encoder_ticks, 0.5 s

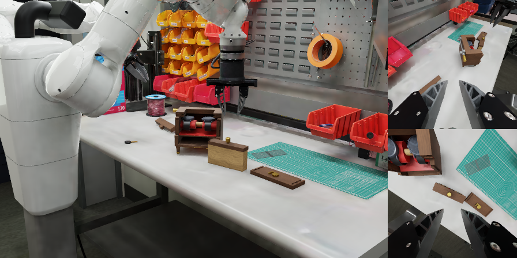R joints 56 -81 -78 -74 107 59 54, 473 -200 178, 1 0 -100, 57 -82 0, 36. L joints 115 28 -116 -90 -77 28 -56, 489 234 222, 34 -57 -74, -86 -52 0, 23. Camera -434 -978 471, 67 69 -28, 72 -70 0
2686,1124,1161,1203,3261,2724,2663,36,3354,2367,724,1020,1173,2369,1413,23

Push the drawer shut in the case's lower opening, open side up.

2584,994,1071,1348,3194,2694,2861,36,3354,2367,724,1020,1173,2369,1413,23
